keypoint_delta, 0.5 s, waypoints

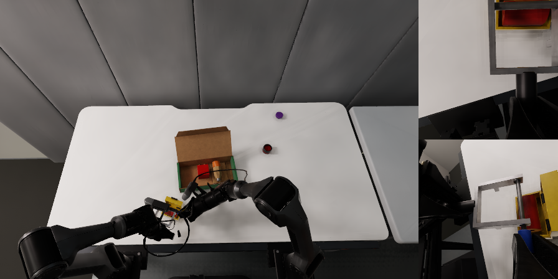R -94 968 220, -79 58 -20, 24 60 77, 14. L -179 940 145, -3 100 1, 95 3 -31, 18. Camera 1025, 1 87 49, 100 -1 0

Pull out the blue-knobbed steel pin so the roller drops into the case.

R494492502496504523490488500 L508497502500497509528500502
